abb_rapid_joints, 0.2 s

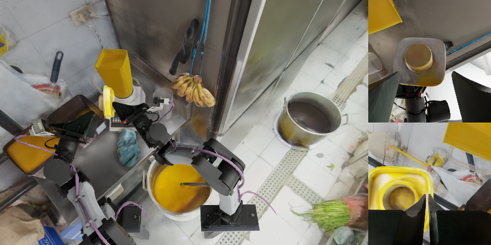R joints 53 104 57 71 14 65, 328 184 329, 74 56 38, 48 -4 -87, 4. L joints 41 45 22 57 53 -101, 254 243 366, 90 -28 33, -40 -19 90, 83. Camera -130 -43 963, 51 -1 -86, -2 -100 0
T_ROB_R: MoveAbsJ [52.9,104.3,56.7,70.8,14.2,65.2], vmax, fine, tool0;
T_ROB_R: g_MoveTo 3.6;
T_ROB_L: MoveAbsJ [40.7,45.3,21.9,57.2,53.4,-101.1], vmax, fine, tool0;
T_ROB_L: g_MoveTo 82.6;

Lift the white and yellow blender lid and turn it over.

T_ROB_R: g_MoveTo 0.0;
T_ROB_L: MoveAbsJ [40.7,45.3,21.9,57.4,53.4,-101.1], vmax, fine, tool0;
T_ROB_L: g_MoveTo 81.8;
